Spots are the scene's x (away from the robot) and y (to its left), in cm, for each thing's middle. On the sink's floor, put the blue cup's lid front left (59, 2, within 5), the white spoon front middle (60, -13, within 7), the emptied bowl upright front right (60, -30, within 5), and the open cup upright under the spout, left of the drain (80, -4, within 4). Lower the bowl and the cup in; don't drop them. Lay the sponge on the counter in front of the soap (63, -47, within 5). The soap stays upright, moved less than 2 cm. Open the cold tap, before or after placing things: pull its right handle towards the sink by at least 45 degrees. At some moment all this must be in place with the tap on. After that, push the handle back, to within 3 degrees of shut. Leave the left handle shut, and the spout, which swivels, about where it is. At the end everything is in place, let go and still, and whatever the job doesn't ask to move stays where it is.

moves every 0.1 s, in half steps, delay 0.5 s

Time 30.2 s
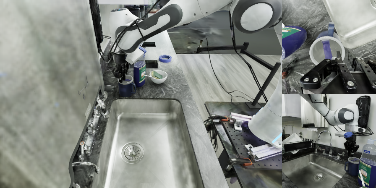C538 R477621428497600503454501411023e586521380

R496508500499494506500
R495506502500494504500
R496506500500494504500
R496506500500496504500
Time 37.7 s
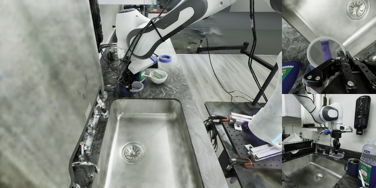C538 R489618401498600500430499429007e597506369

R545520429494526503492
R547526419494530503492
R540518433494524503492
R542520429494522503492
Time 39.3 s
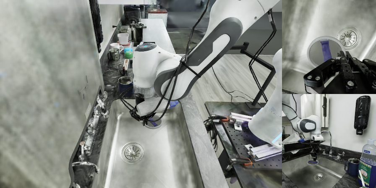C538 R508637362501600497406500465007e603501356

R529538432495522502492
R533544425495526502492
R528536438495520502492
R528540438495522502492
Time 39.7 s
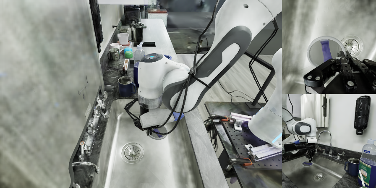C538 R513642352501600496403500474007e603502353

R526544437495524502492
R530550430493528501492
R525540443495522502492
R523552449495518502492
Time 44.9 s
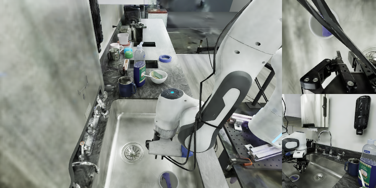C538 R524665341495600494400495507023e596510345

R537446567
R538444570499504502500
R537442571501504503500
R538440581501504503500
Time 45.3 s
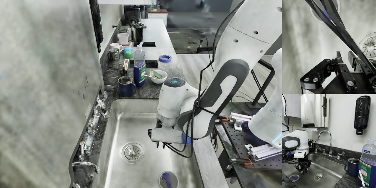C538 R526662353494600496401494510023e599506349

R536446564
R536446564499504502500
R537446567501504503500
R539444577501504503500
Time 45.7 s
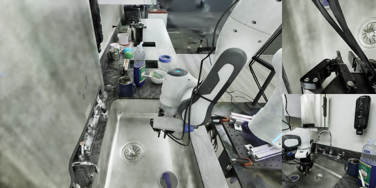C538 R529658364492600497401492513023e601503353

R536450560
R537448563498504504500
R538448565498504504500
R540444575500504504500
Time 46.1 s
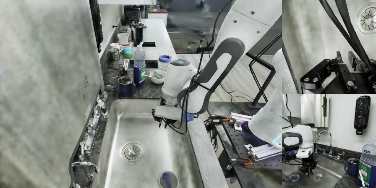C538 R531653376490599499402490516023e605500357

R537450558
R537450558498504504500
R536450560498504504500
R538448570498504504500
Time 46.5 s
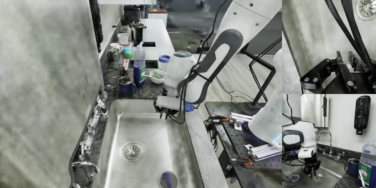C538 R533650387488599501402488518023e608498361

R535454554
R536454555496502503500
R536452555495504504500
R538450565495504504500
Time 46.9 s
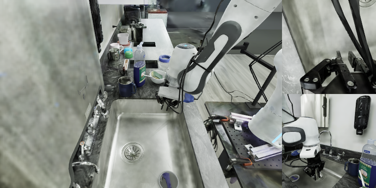C538 R535645399486599503403486521023e611496365

R536456548495502502500
R535454550495502502500
R534454552494504503500
R534452561494504503500
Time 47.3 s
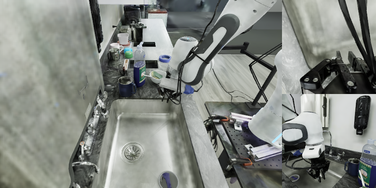C538 R537641411484599505404483523023e614494368

R529456547492502503500
R528454551492502503500
R526454554492504503500
R525452563494504503500
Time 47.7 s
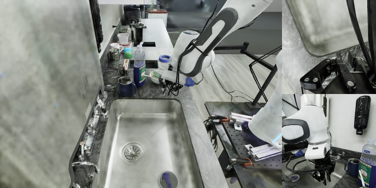C538 R540637422481598508405480525023e617493371

R523458546492504503500
R524456549492504503500
R523456551491504504500
R524454558493504505500
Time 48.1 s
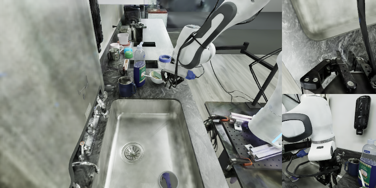C538 R543634433480597509406478528023e619492374

R521458545491504504500
R518462539491504504500
R515464528491502504500
R512468524491502504500
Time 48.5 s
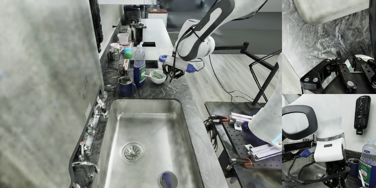C538 R545630444478597511408476530023e621492377

R513472518491502504500
R513474514491502504500
R513478509490502502500
R511480506490500502500
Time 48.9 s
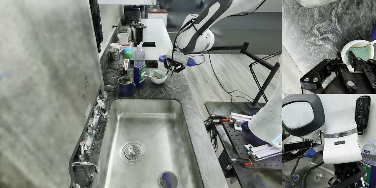C538 R547626455477596513409474532023e622492379

R509480505490500502500
R509482505492500503500
R511482506492502503500
R509486500491500500500
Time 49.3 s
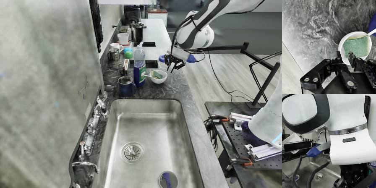C538 R548623460475596513410472533023e622492380

R507488495491500500500
R507490490491500500500
R507490490491500500500
R508492489491500500500
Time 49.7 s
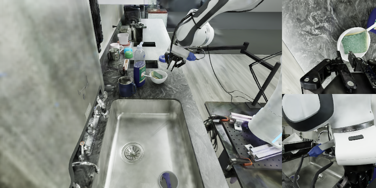C538 R549622463474596513410471533023e623492381

R508492489491500500500
R506490489493500501500
R503490490
R500490491
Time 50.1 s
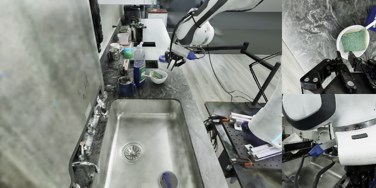C538 R549621464474596513410471534023e623492381

R500492491
R501494494
R503498495
R503502495
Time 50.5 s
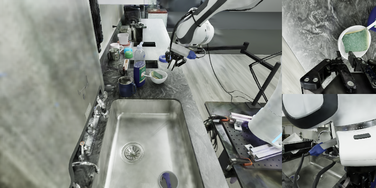C538 R550621464475596511410473535023e623492381

R505504496
R505504496
R502502496
hold
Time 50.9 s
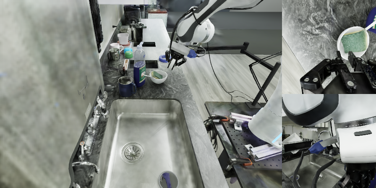C538 R550620463474596510410472535023e624491381

hold
hold
hold
hold
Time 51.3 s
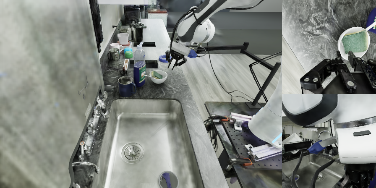C538 R550620463474596509410473535023e625491381

hold
R497520505
R493538505
R489550508
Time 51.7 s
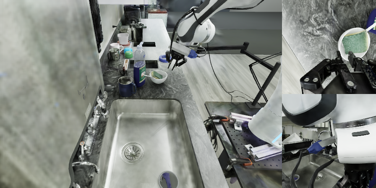C538 R550620462474596509410473535023e625491381

R490548511
R491548513
R491542518
R488538519
R486534522
R486534522
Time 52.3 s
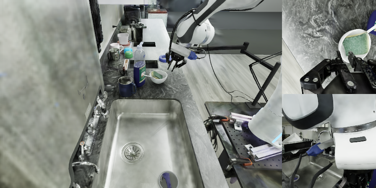C538 R550623461473596509411472535023e623492381

R486534522
R486534522
R487530520
R487524520
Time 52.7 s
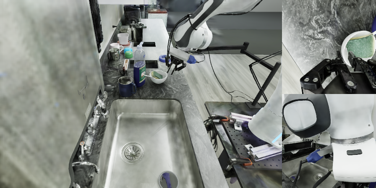C538 R550627460474596509410472535023e619493382

R488520519
R489516517
R489514517
R489514517
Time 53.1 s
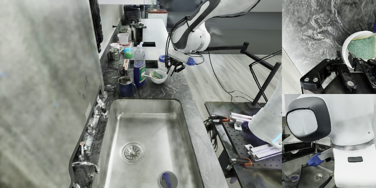C538 R549630461474596509410472534023e617495382

R492514516
R494512511
R497508505
hold
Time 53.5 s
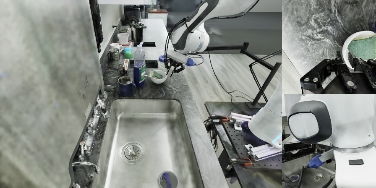C538 R549631461474596509410472534023e616495383

hold
R499494497
R501494498
R502494496
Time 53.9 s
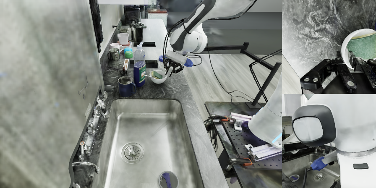C538 R548633463474596510410472535023e614497384

R502496496
R502496496
R502496496
R502496496
R502496496
R500504496
R500512496
R498520495
R497526496
R500526500
R500528504
R499530506
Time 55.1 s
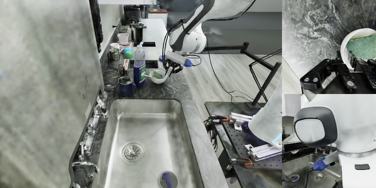C538 R547633464474596510410472535023e613497384

R498528508
R495530509
R493530510
R492528511
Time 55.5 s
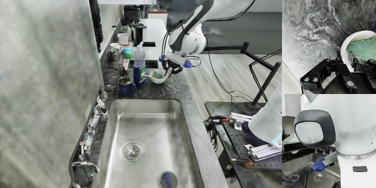C538 R546634463473596509411472535023e613498385

R492524511
R493518512
R494516511
R494514511
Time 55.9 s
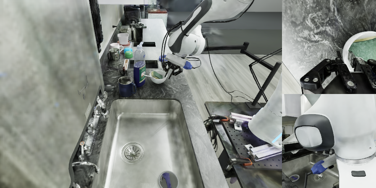C538 R547637462473596509411472535023e611498385

R495514509
R497510505
R498506504
hold
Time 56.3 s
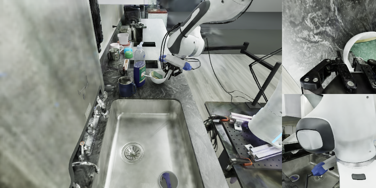C538 R546638462474596509411472535023e610499386

hold
R501496498
R501496498
R502496496
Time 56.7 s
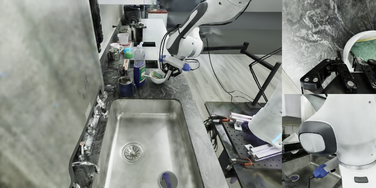C538 R546640464474596510410472535023e609501387

R502496496
R502498496
R502496496
R502498496
R502498496
R502498496500500500476
R502498496500500500476
R502498496500500500478
R502498496500500500488
R502498496500500500495
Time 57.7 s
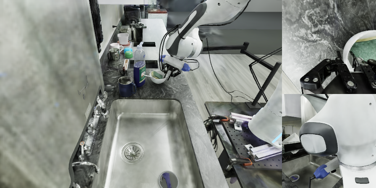C538 R546640464474596510410472535023e608501387

R502498496500500500495
R502498496500500500495
hold
hold
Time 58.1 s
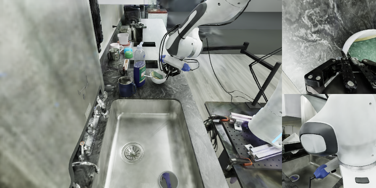C538 R546640464474596510410472535004e608501387

hold
hold
R500492500
R503484499
R517474498500484500495
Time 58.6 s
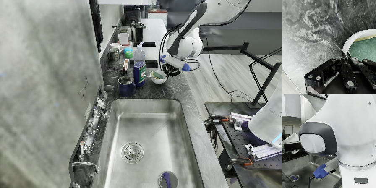C538 R546640464474596510410472535004e608501387

R532466494500468500495
R548460491500456500495
R556456489498452499495
R544464489496464500495
R529474493496478500495
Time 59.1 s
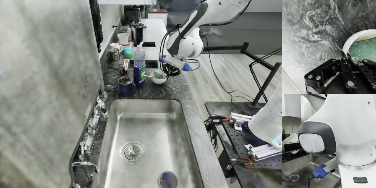C538 R546639463474596510410472534004e609500387

R515484492496488500495
R507494495495494497495
R505498496495496497495
R503498499495496497495
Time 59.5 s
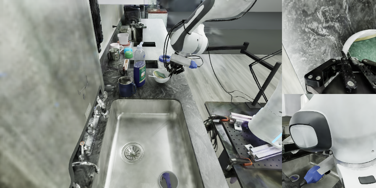C538 R551635463473596507405472517004e615497386

R503498504
R501496507
R498496508
R494496506
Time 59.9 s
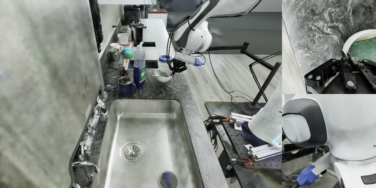C538 R554633462472596505405471511004e619495386

R495498504
hold
hold
hold
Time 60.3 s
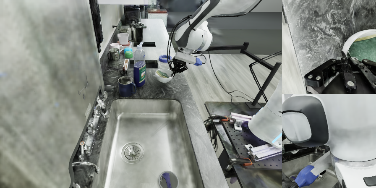C538 R554633461473596502404473510004e619495386

hold
R493496471501492498495
R485490442501484498495
R477482415502478501495
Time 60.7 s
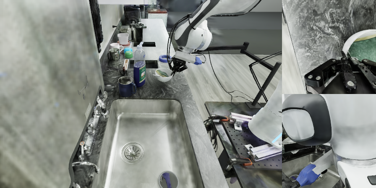C538 R554632462472596502404472510004e619495386

R482484423501484503495
R486480416501482503495
R489476413502480501495
R487474405502476501495
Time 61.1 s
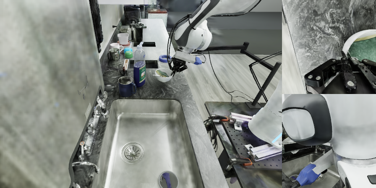C538 R554632461473596502404473508004e619494386

R491478423501482503495
R489480417501480503495
R489482413501478503495
R486484402502474501495
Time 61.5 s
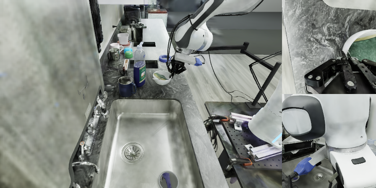C538 R550631451473596499404473499004e622493383

R489486422501480503495
R487494418501478503495
R485502417501474503495
R481508407501468503495
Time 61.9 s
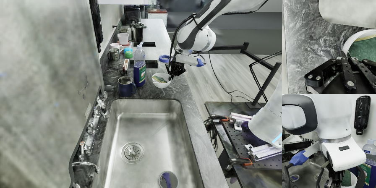C538 R547628441474596496404473489004e626490380

R478524405503464504495
R474536407503462504495
R474544416503462504495
R473562431503464504495
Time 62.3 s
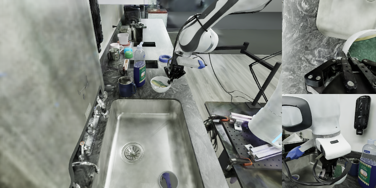C538 R544627429474596493406473479004e628489377

R472578442504464502495
R467588451505464503495
R464596461505462503495
R466604466507462504495
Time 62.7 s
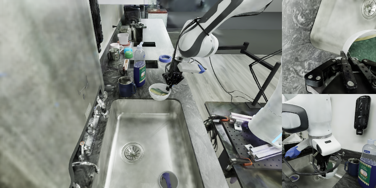C538 R540629416476596488411473463004e627489375

R469598477507464504495
R482602491505476503495
R491606500505486503495
R496604507505494503495
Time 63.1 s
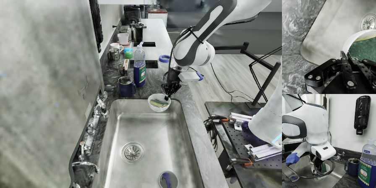C538 R538638405478596482419472448004e620492374

R506604514505498503495
R511596517505498503495
R514586521
R514574521
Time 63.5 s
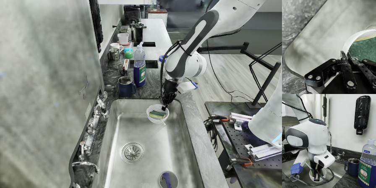C538 R535650399481596479429472435004e608498376

R511560517505500503495
R509550514505500503495
R506544510506500501495
R507540508506500501495
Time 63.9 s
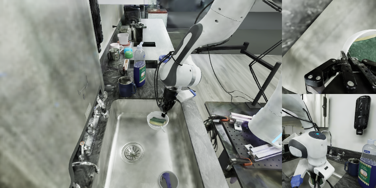C538 R536663399481596478430472434004e600505379

R506534506506500501495
R508534506506500501495
R508534506507500499495
R510536507507500499495
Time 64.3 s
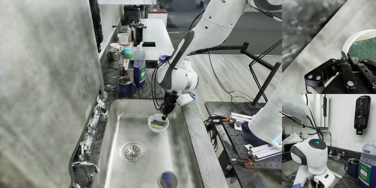C538 R537670401480596478431471434004e596510383

R511532506507500499495
R511528506506500501495
R511522506
R511518506
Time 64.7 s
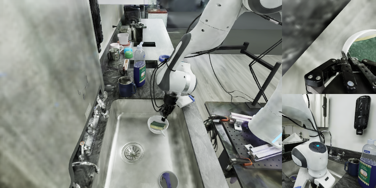C538 R537673401480596478431470434004e594512385

R511516506
R512516504505500498495
R511514501
R508510502
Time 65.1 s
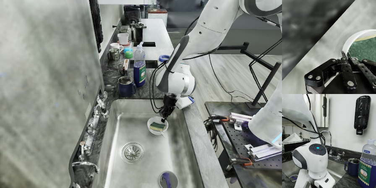C538 R536675401480596478431471434004e593514386

R504506502
hold
hold
R502500501502500501514
